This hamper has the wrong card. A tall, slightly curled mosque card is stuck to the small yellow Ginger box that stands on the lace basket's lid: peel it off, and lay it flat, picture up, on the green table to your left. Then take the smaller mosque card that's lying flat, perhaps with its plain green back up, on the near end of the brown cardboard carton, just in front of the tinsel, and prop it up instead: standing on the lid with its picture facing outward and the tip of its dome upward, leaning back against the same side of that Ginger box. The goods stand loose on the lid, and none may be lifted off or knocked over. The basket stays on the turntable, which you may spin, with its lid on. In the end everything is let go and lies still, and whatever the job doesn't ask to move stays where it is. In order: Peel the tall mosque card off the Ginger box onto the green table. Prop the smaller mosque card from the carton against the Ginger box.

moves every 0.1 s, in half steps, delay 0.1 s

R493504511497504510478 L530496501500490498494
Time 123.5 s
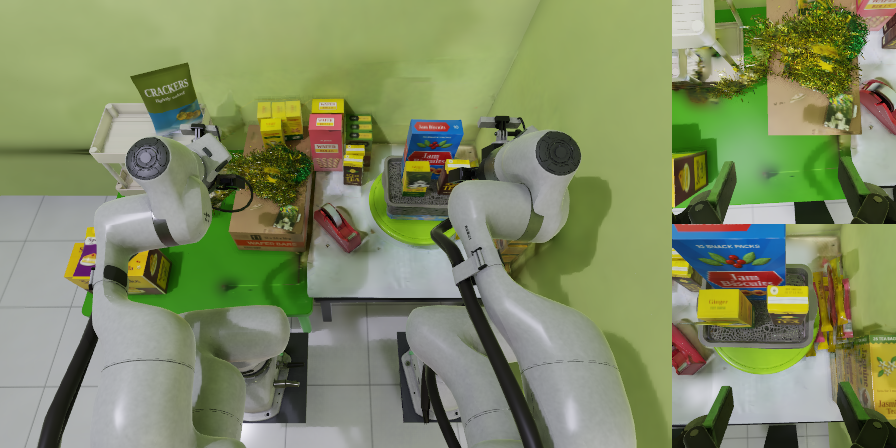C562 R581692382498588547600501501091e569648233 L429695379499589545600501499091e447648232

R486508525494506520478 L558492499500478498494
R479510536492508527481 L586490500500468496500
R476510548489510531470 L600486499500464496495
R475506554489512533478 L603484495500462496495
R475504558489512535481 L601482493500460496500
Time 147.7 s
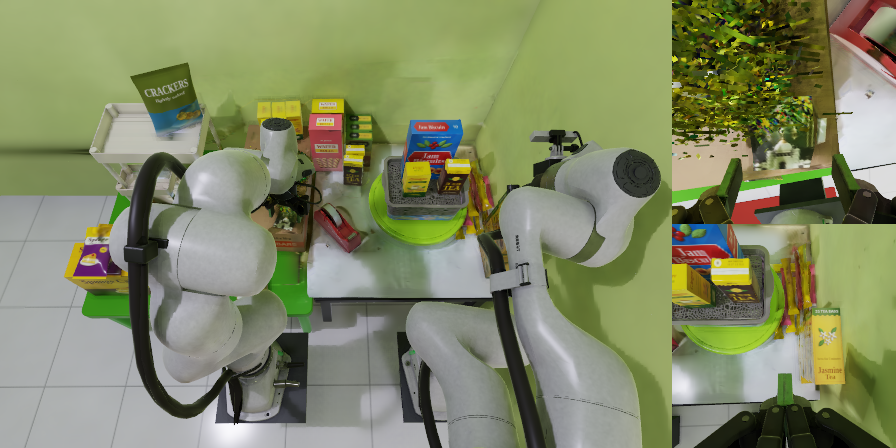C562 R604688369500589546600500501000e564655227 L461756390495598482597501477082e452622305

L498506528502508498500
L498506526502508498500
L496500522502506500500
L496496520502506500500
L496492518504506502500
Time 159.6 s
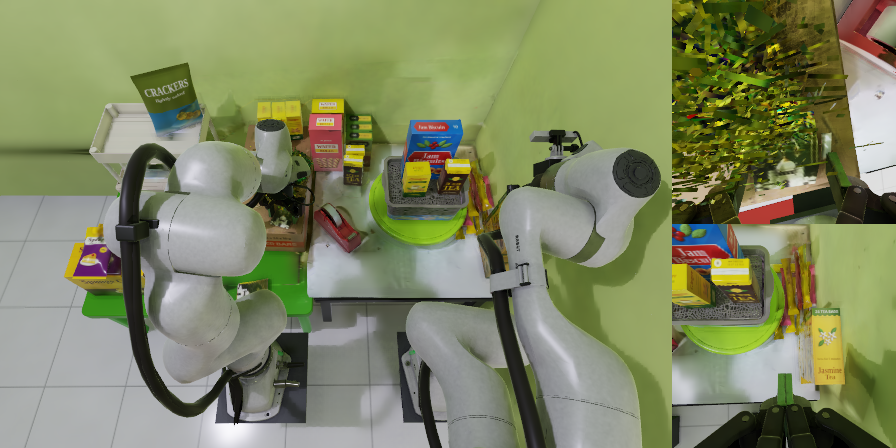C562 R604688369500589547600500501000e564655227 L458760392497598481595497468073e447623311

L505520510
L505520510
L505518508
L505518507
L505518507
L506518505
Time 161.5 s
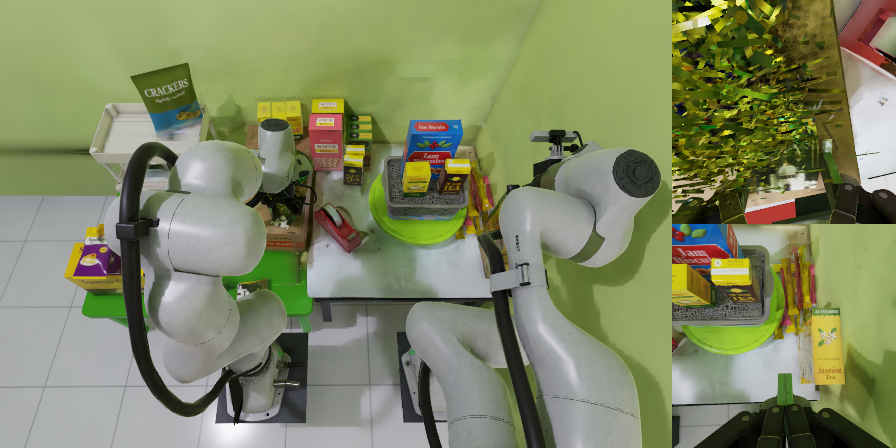C562 R604688369500589547600500501000e564655227 L459760394494598483595500468064e447623311

L505514494
L500500500500500500500
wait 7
L500502500
L500506500
L500506500500500498495
L500506500500500498495
L500508500500500498494
L500508498
L500508498
L500508498
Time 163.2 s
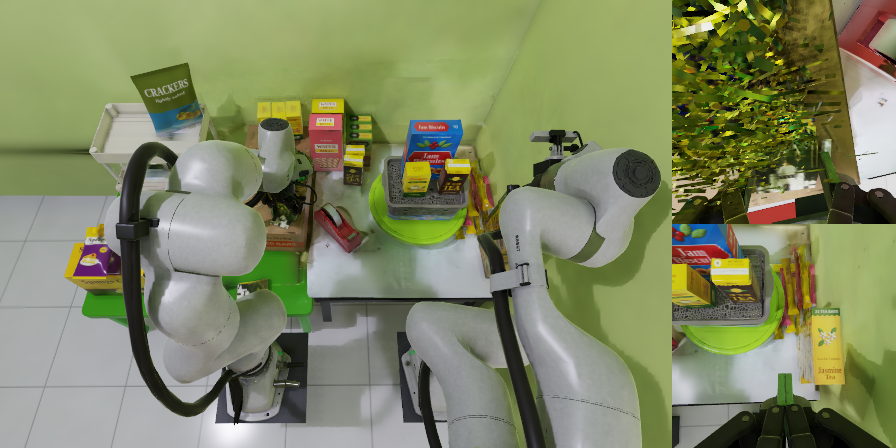C562 R604688369500589547600500501000e564655227 L459760394494598484595500468060e447623311

L500508498
L500508498
L500508498
L500508498
L500508498
L500508498498500500490
L500508498
L500508498
L500508498
L500508498
L500508498
L500508498
L500508498
L500508498
L500508498
L500508498
L500508498
L500508498
L500508498
L500508498
L500508498
L500508498
L500508498
L500508498
L500508498
L500508498
L500508498
L500508498
L500508498
L500508498
L500508498
L499492494
L497476488
L494458473
L494442457
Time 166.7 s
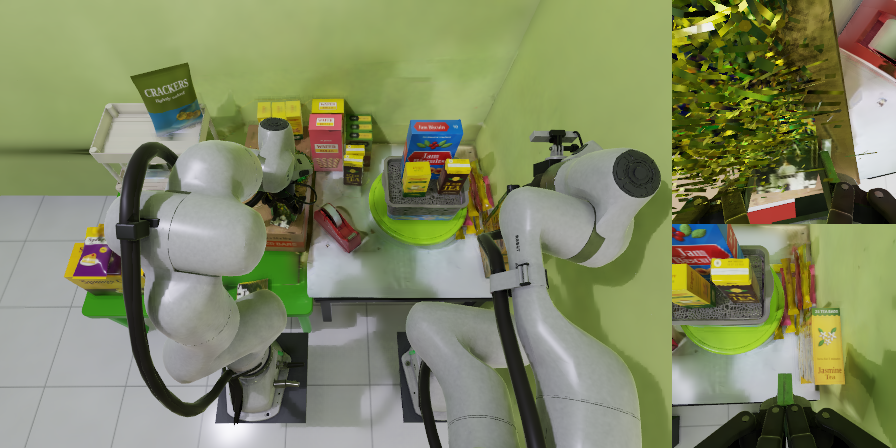C562 R604688369500589547600500501000e564655227 L459759394494598483595500469058e448623310

L531424467507494511492
L566412482516490525500
L587414494519486532500
L500500500500500500500
L500500500500500500500
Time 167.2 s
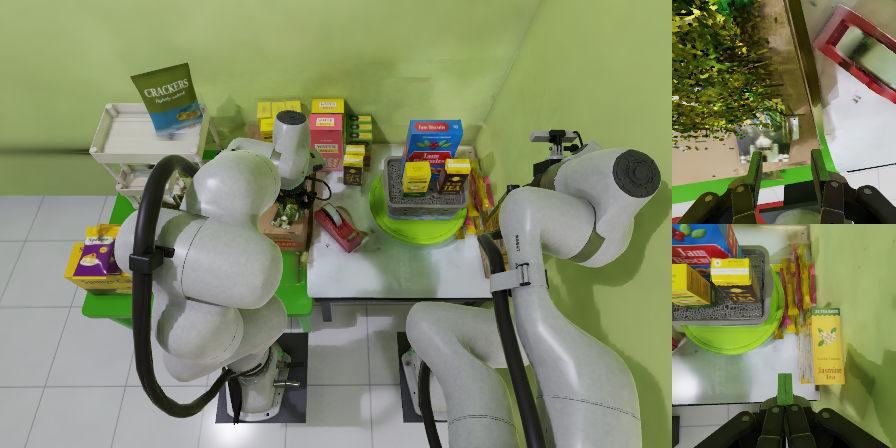C562 R604688369500589547600500501000e564655227 L468749393489599488596508472048e454622301

L474516500496498496500
L490512501
L502504500
hold
hold
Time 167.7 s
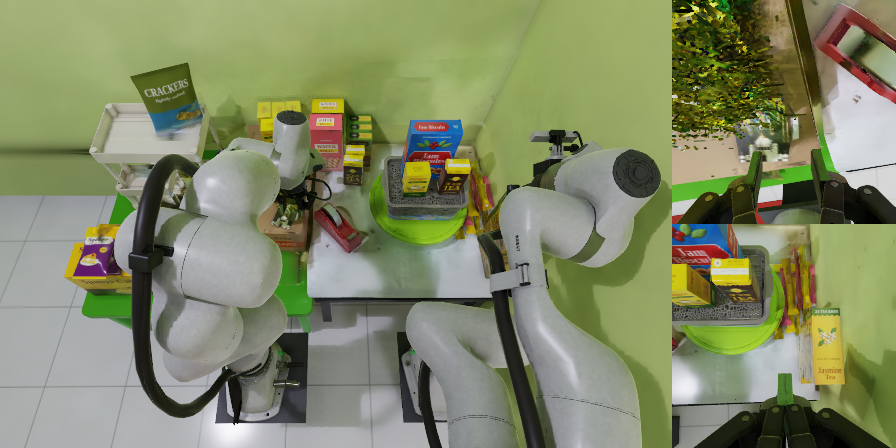C562 R604688369500589547600500501000e564655227 L466750393490599487596507474048e454622302

hold
hold
hold
hold
hold
hold
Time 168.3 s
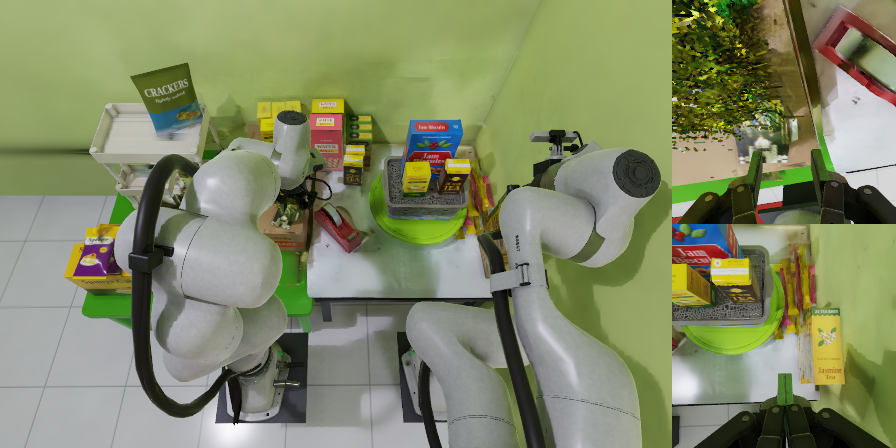C562 R604688369500589547600500501000e564655227 L467750393490599487596507473048e454622302

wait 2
L484510499496502496513
L470522499495504492513
L460532500491504487520
L457542504489504483511
L474538504491502485510
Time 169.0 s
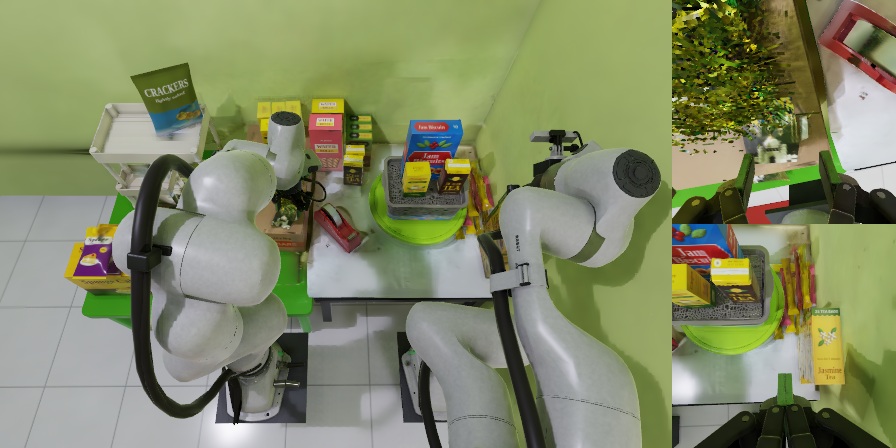C562 R604688369500589547600500501000e564655227 L463751393491599486595504470067e453622303

L485538507493500489500
L493536505497498492500
L497536506497498494500
L498536504
L496530504
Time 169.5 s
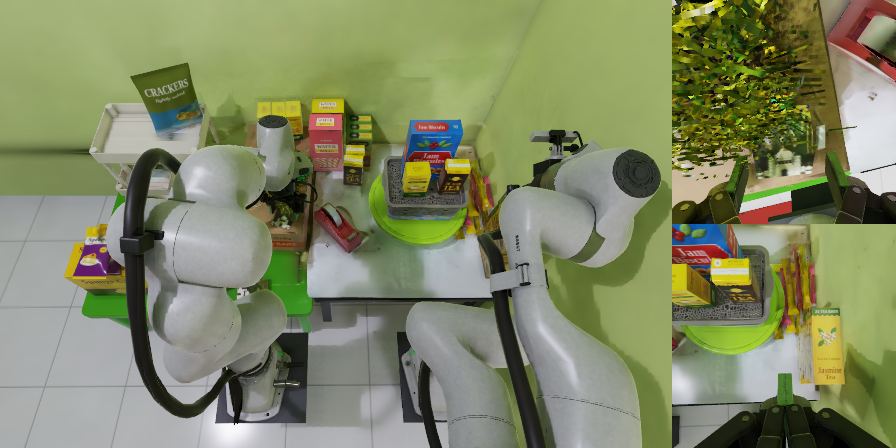C562 R604688369500589547600500501000e564655227 L460756393496599484595499469072e450623307

L496526504
L496524504
L496524504
L496524502
L496524502
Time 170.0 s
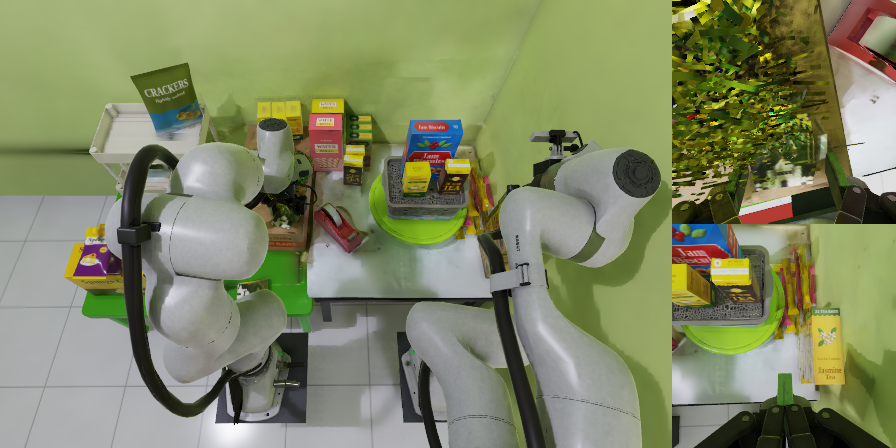C562 R604688369500589547600500501000e564655227 L460759393497599483595498468072e448623310

L496522502
L496520502
L498522502
L498522502
L498522500
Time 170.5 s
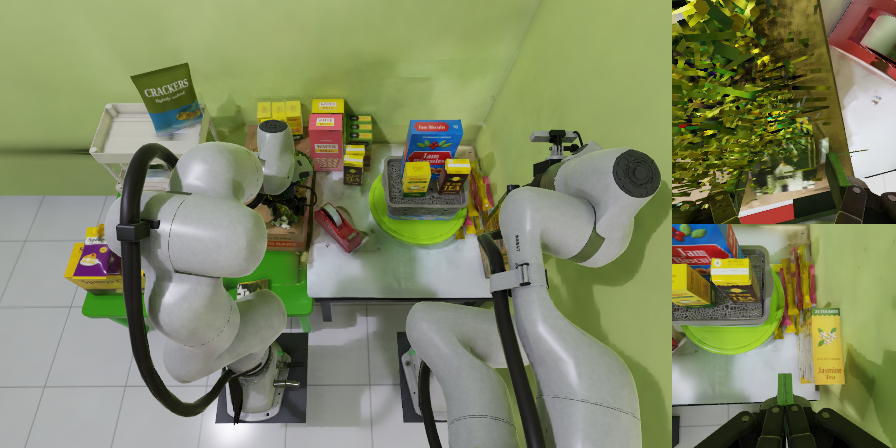C562 R604688369500589547600500501000e564655227 L460760393496599484594498467072e448623311

L498522500
L498522500
L498522500
L498522500
L500520498
L500520498
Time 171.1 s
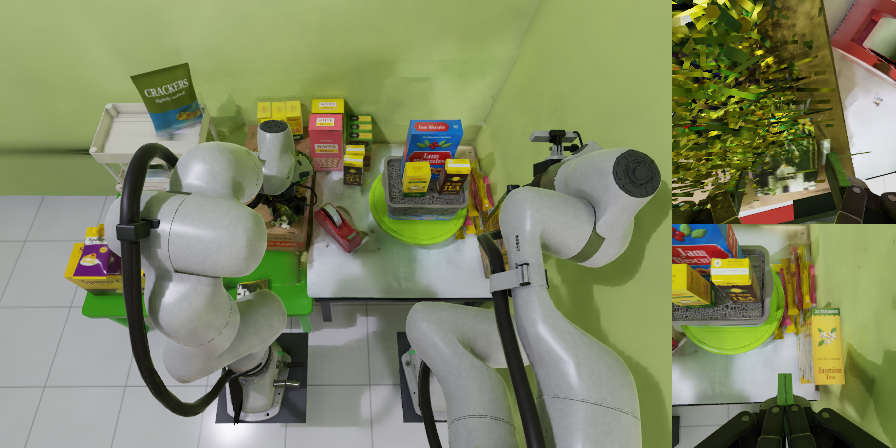C562 R604688369500589547600500501000e564655227 L460760394496599484595499468072e448623311

L500520498
L498520498498496500500
L498520498
L498520498
L498518498
L498518498498498502493
L498518498498498500493
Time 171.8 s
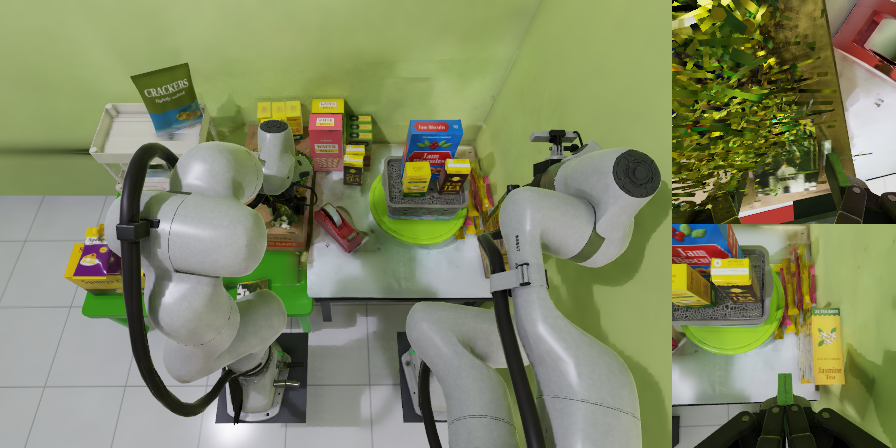C562 R604688369500589547600500501000e564655227 L459760394495599484595499468071e448623311

L500518496498498500493
L503520494
L503520494
L503522494
L503522494496496498495
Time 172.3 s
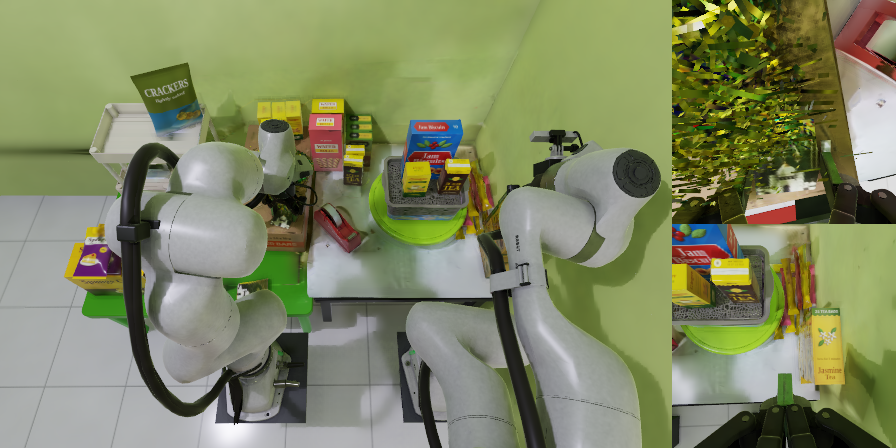C562 R604688369500589547600500501000e564655227 L459760394494599485595500468064e448623311

L503522494496496498495
L501522494496496498500
L501520492496496498500e488504519
L501520492496496498500
L501520492496496498500
L501520492496496498500
L501520492496496498500
L501520492496496498500
L501522492496496498500
L501522492496496498495
L501522492496496498495
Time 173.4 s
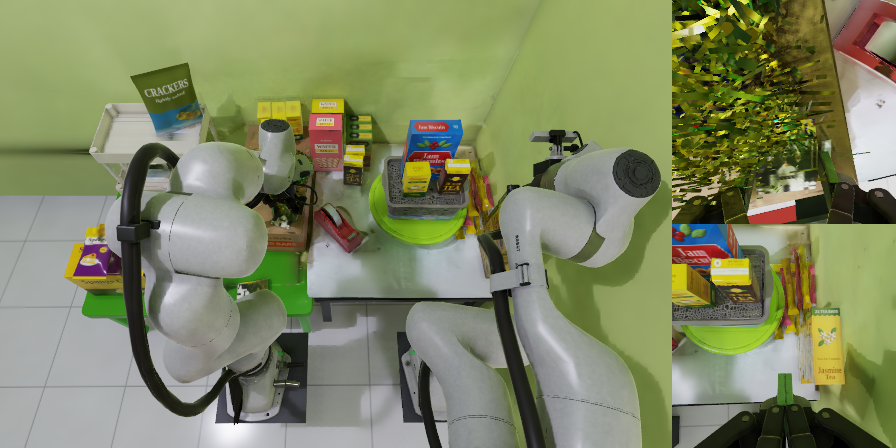C562 R604688369500589547600500501000e564655227 L459760395494599485595501468060e448623311

L501522492496496498495
L501522492496496498490
L501522492496496498490
L501522492496496498490
L501522492496496498490
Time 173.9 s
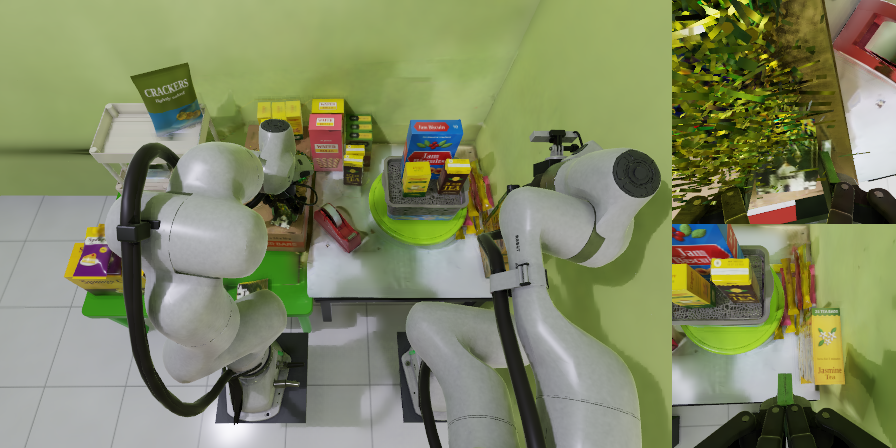C562 R604688369500589547600500501000e564655227 L459760395494599485595501468060e448623310

L501522492496496498490
L501522492496496498490
L501522492496496498490
L501522492496496498490
L501522492496496498490
L501522492496496498490
L501522492496496498490
L501522492496496498490
L501522492496496498490
L501522492496496498490
L501522492496496498490
L501522492496496498490
L501522492496496498490
L501522492496496498490
L501522492496496498490
L501522492496496498490
L501522492496496498490
L501522492496496498490
L501522492496496498490
L501516492496496498490
L501512492496496498490
L501508490496496500490
L499504490
L497504486
L498502480
L494502473
L493502467
L493502467
L491502463
L492504459496498500488
L496510457494498499494
L498508460
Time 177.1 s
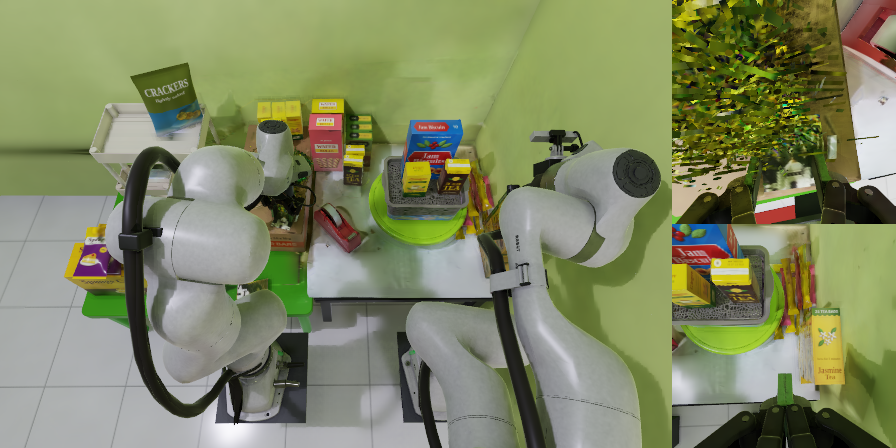C562 R604688369500589547600500501000e564655227 L458759393494599486595501470048e449623308

L496510457494500499500
L495510461494500497500
L497510464494502497500
L499510468
L499510470
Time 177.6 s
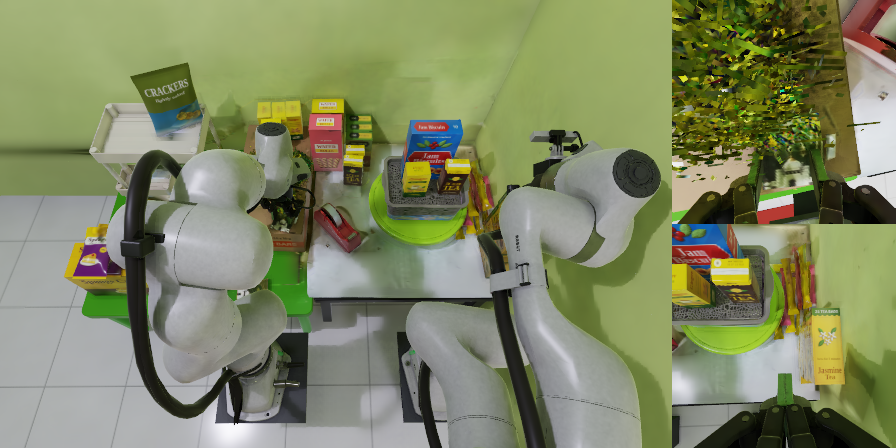C562 R604688369500589547600500501000e564655227 L458759391494599486595501470046e450622306

L498510472
L498508474
L498508474
L498508474
L502500480
L503490486
L501486484492498499516
L502484480488494499516
L502484476486494499523
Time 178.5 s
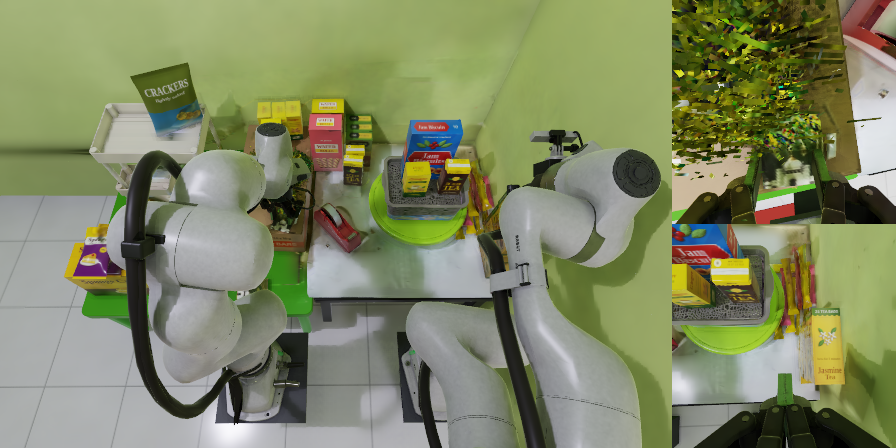C562 R604688369500589547600500501000e564655227 L457759390494599485595501470055e451622306

L502486478486492499513
L502486478488490499511
L504488478488490499500
L504488482490490499500
L505488488492492499500
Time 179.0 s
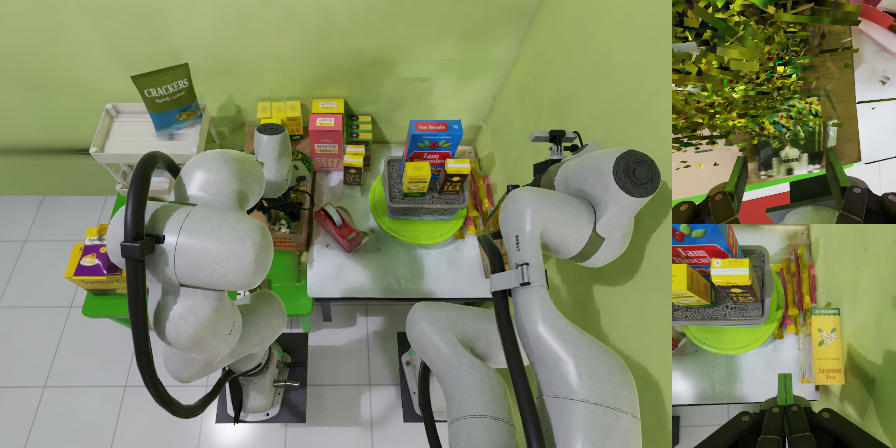C562 R604688369500589547600500501000e564655227 L457759387494598479596499471073e450622306

L505490492494492497500
L506488497496492498500
L506488497496494498500
L504488496496494500500
L504488496496494500500
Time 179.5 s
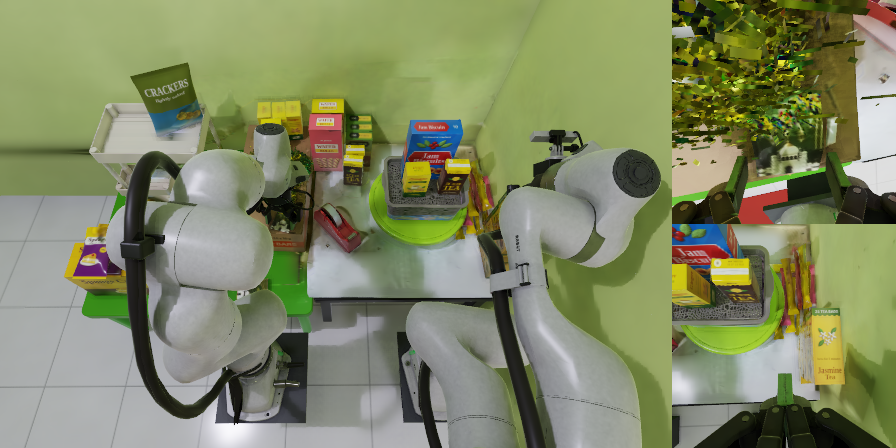C562 R604688369500589547600500501000e564655227 L457759386495597478596499473073e450622306

L504490498496494500500
L504490500
L502494500
hold
hold
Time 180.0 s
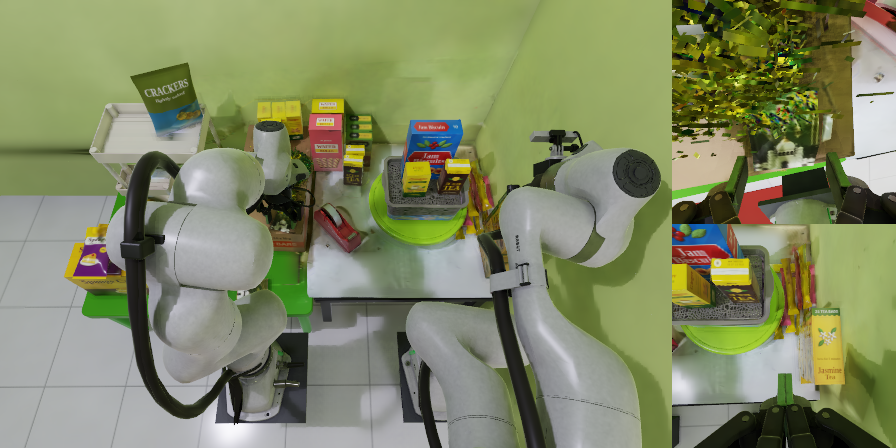C562 R604688369500589547600500501000e564655227 L458758386496597476597498475073e450622306

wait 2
L496506498500504502500
L494512497500508502500
L494516497500508502500
L494520497500508502500
L496524498500508502500
L498526498500506502500
L500528500502506500500
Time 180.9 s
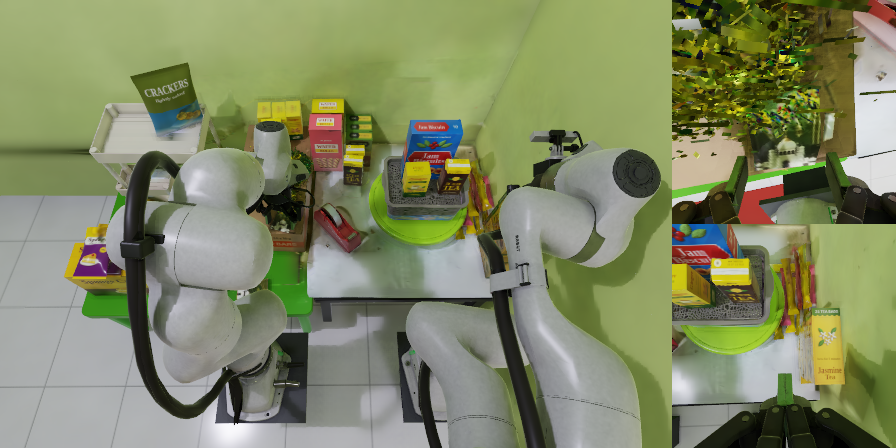C562 R604688369500589547600500501000e564655227 L457758385495597475597498475073e450622306

L500530500
L502528502
L502528502
L502524504502506502500
L500522504502506502500
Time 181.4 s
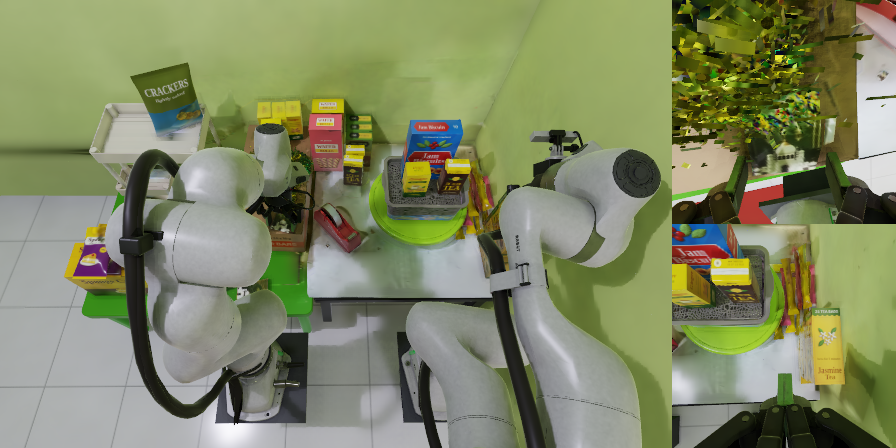C562 R604688369500589547600500501000e564655227 L457760385495597475597498474073e450622307

L502520504
L501520506
L501518506
L504516504
L504516502
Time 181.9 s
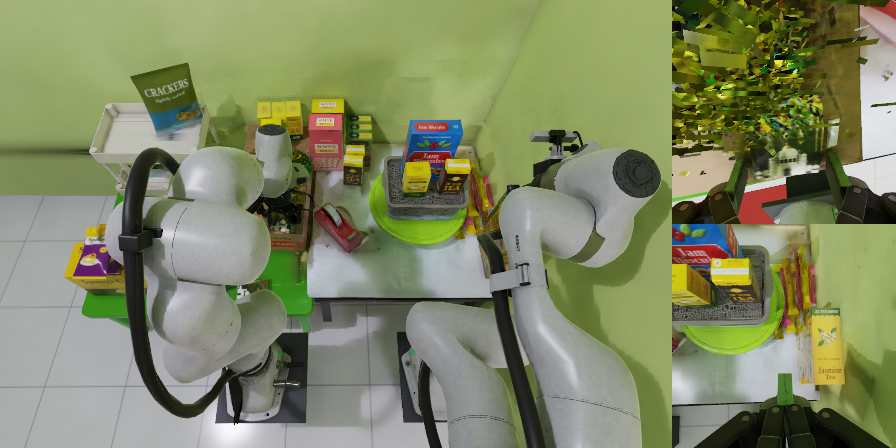C562 R604688369500589547600500501000e564655227 L457760385494597475596499473073e449623308

L504516502
L504516502
L504514500
L504514500
L504514500
L504514502
L506514505502506498500
L506514505502506498495
L506512505500504498495
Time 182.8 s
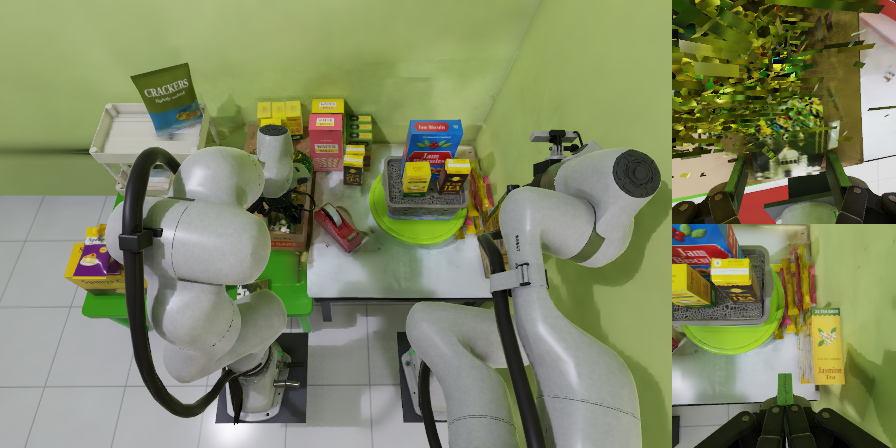C562 R604688369500589547600500501000e564655227 L457760385493597476596500472073e449623308

L504512502500504496494
L500514500
L500514500500502496495
L500514500
L500514498
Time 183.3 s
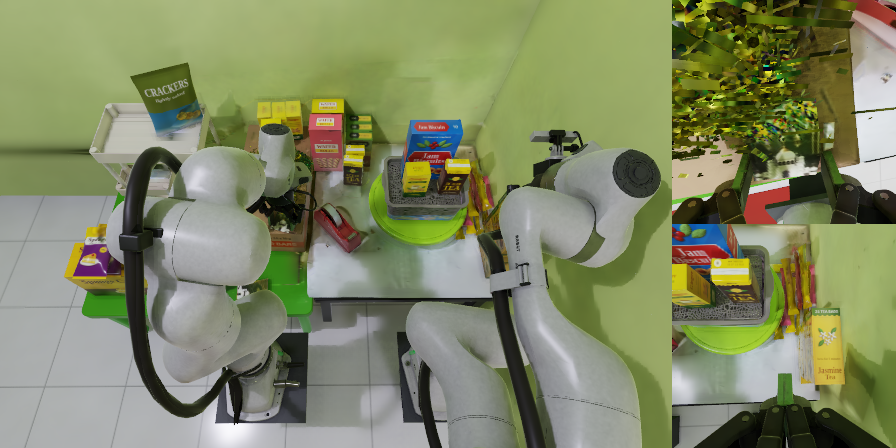C562 R604688369500589547600500501000e564655227 L458760386492597477596500471064e450623308

L498514498
L498514498498500496495
L498514498498500496495
L498514496498500498493
L496514496498500498494
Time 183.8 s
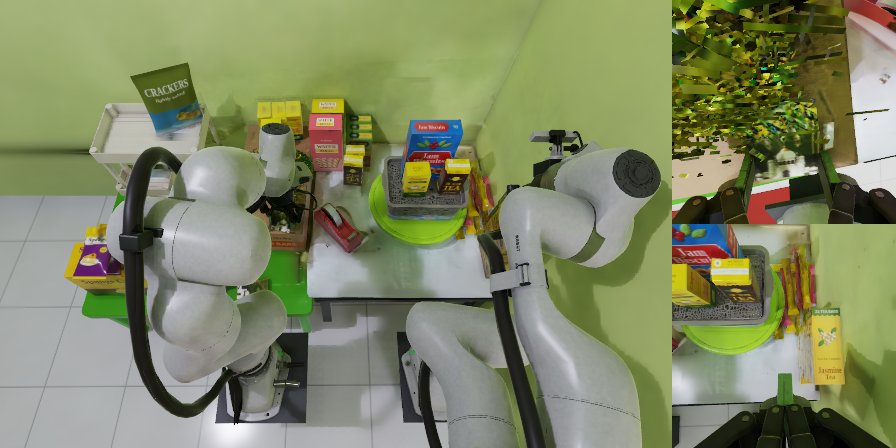C562 R604688369500589547600500501000e564655227 L458760386492597477596500470061e450623308

L496514496498500498494
L496514496
L496514496
L496514496
L496514496
L496514496
L496514496
L496514496498500498485
L496514496
L496514496
L496514496
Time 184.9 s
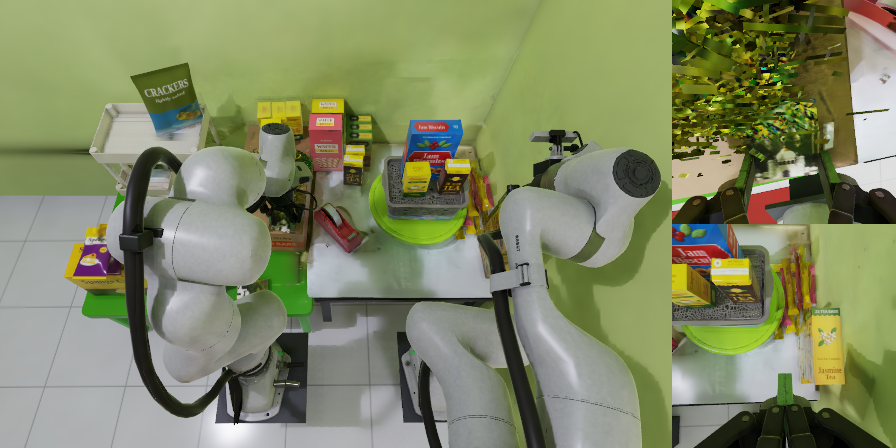C562 R604688369500589547600500501000e564655227 L458760386492597477596500470061e450623307

L496514496
L496514496
L496514496
L496514496
L496514496
L496514496
L496514496
L496514496
L496514496
L496514496
L496514496
L496514496
L496514496
L497502494
L497490492
L497468484
L498448476
L536424481503492508490
L571406488510484521490
L595406496514480527490
L603412497514480527490
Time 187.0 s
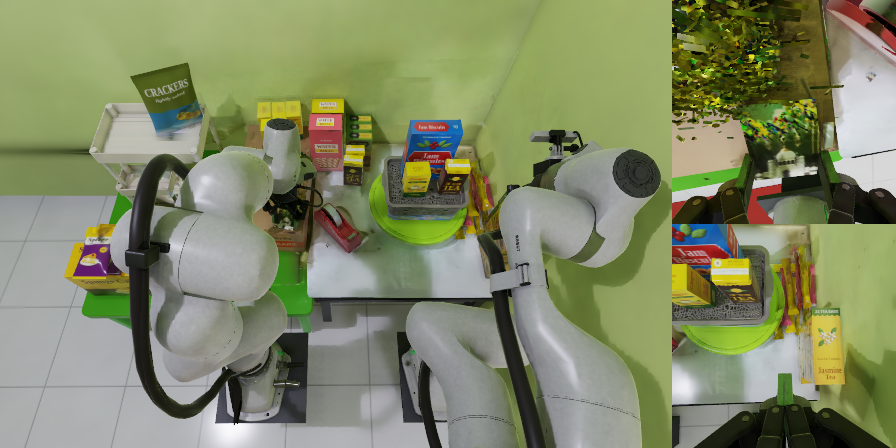C562 R604688369500589547600500501000e564655227 L463753385490597478597505476061e453622302

L593424498512480525490
L558444499506484519490
L552448505506482521490
L556450507506480521490
L569446510508478523490
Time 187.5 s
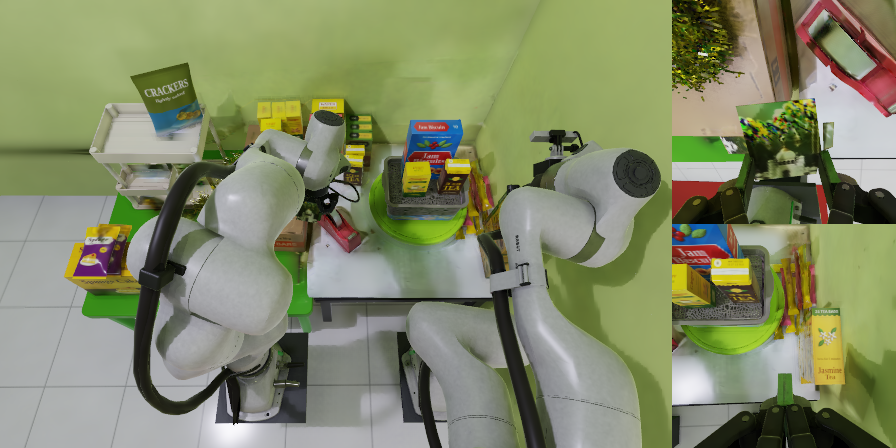C562 R604688369500589547600500501000e564655227 L480743386478596485597520487061e459622296

L561454509504484518490
L565456510504484518490
L569458512504480518490
L579456513504478520490
L565464514503482514490
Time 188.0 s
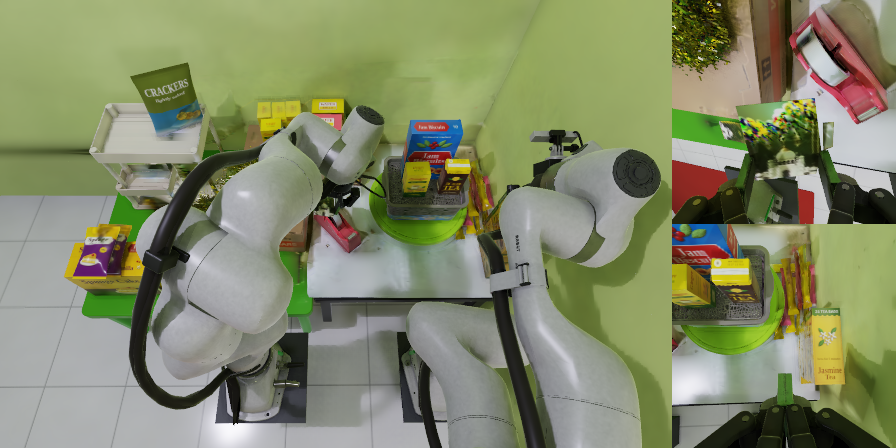C562 R604688369500589547600500501000e564655227 L492736386466594489594534499061e459623299

L571464516514490505490
L575466519526496498490
L555470513524498498490
L563468510534504499490
L565464512544506498490
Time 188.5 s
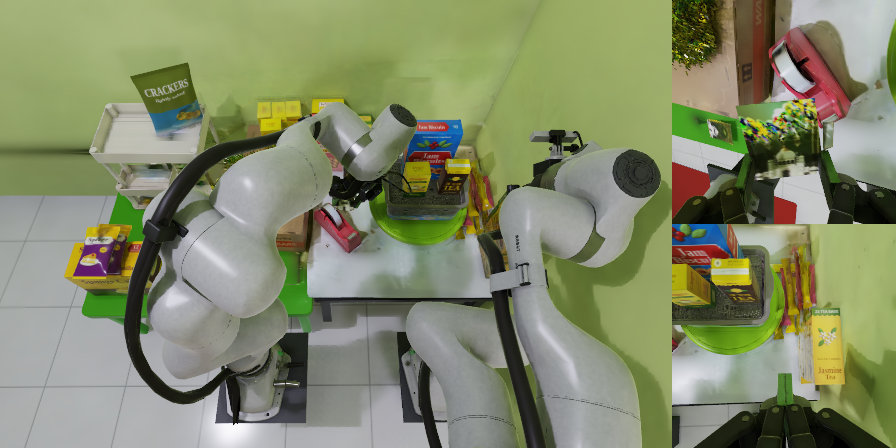C562 R604688369500589547600500501000e564655227 L506732389465594497593535508061e458623304

L573462514552506499490
L573464512558506499490e536504407
L571466510560506501490e534506411
L571468512560506501490
L571472512560506499490
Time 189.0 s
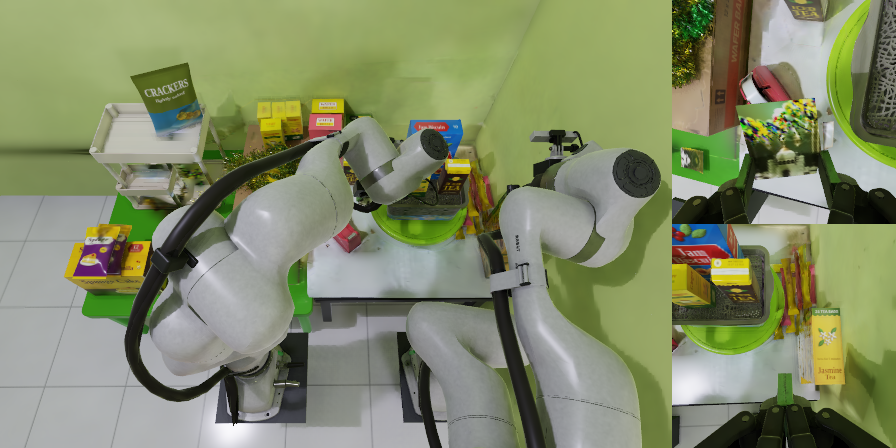C562 R604688369500589547600500501000e564655227 L523727391470592527595527513061e463623294

L569474516560506499490
L565484520560506497490
L562490524560506497490
L558502527557510495490
L556510529557514493490
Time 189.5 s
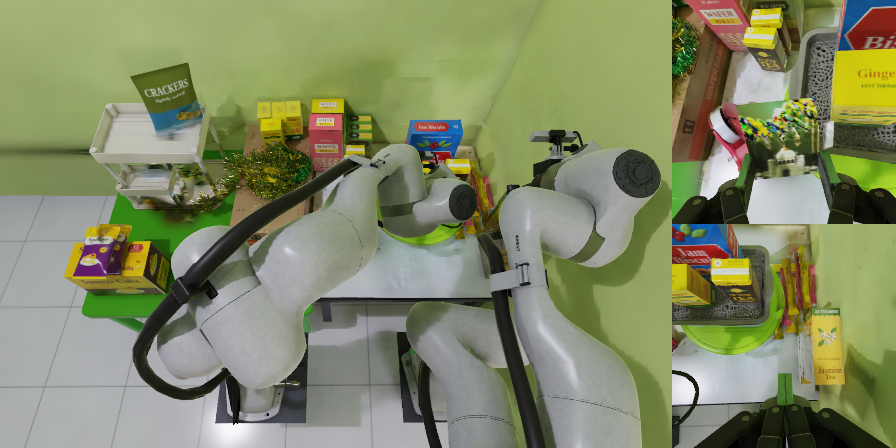C562 R604688369500589547600500501000e564655227 L540724391477578558597517515061e470626285

L548518530553516493490
L535522531549514494490
L527520531545512496490
L512510529534506499490
L510506529530504501490
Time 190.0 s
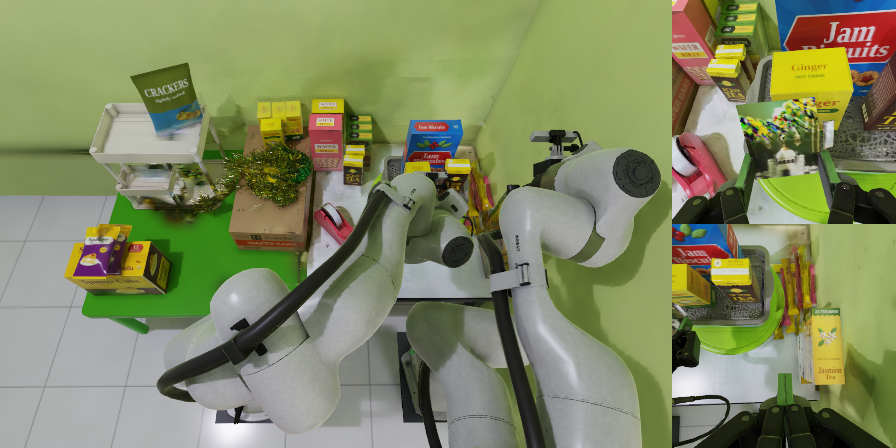C562 R604688369500589547600500501000e564655227 L551729392491563577600506507061e482634272

L512504529526504500490
L514504527524504498490
L512506525522504498490
L510506523522504498490
L510506523522504498490
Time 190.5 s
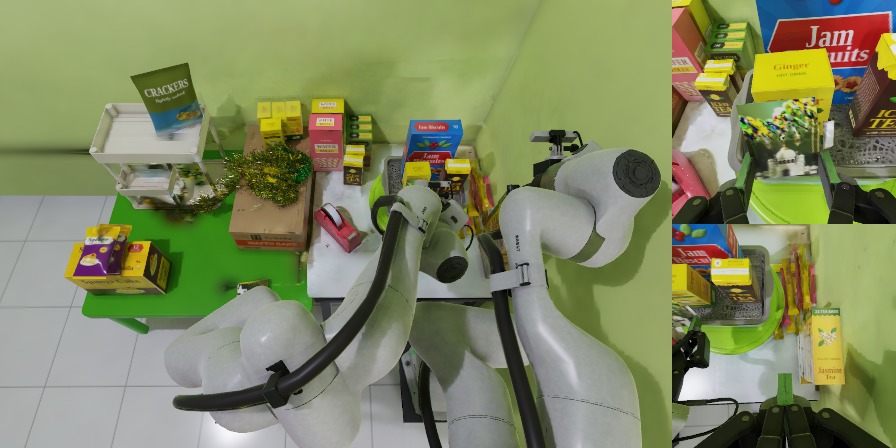C562 R604688369500589547600500501000e564655227 L555731394495554584600504503061e490642264

L510506523520504498490
L508504523518502500490
L502500522514500501490
L500498520512498501490
L498496518508498501490
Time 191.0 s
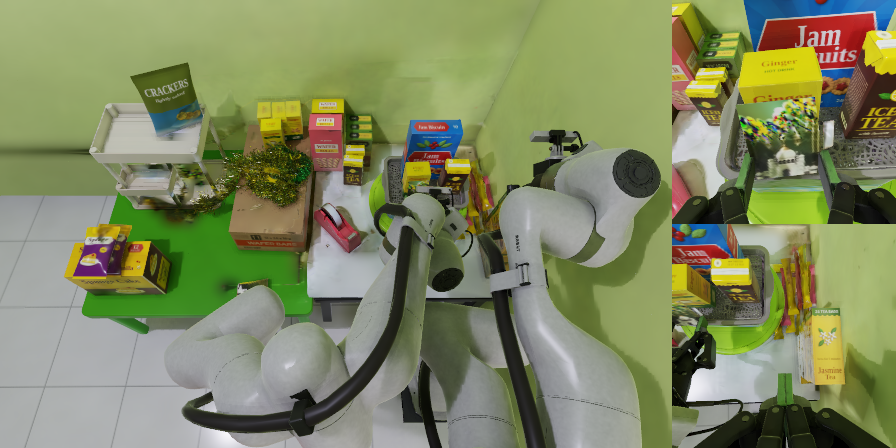C562 R604688369500589547600500501000e564655227 L557733394498548588600503500061e495649259

L498496518506498501490
L499496516506498501490
L501496516e517522493
L501496514
L503496510
